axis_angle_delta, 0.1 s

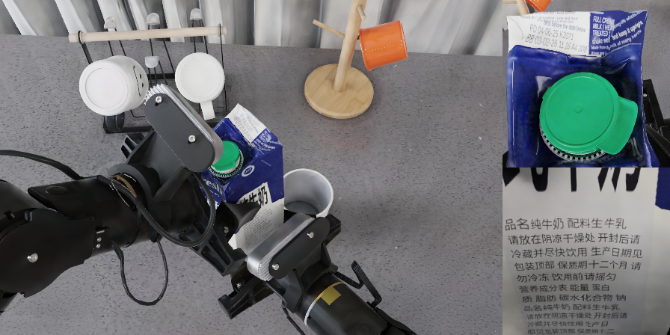R 346 0 176, 74 63 -26, 65 -76 0, 67. L 343 21 278, 52 -59 -62, -75 -66 -1, 65. Camera 112 -10 683, 53 1 -85, 3 -100 0

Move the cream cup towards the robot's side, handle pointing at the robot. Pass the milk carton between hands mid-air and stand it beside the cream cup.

right position: -0.1 -0.1 0.9; rotation: 0.74 -0.65 -0.14 1.2; gripper: 2.6
left position: -0.2 -0.1 -0.1; rotation: -0.40 0.92 -0.03 0.4; gripper: 2.4
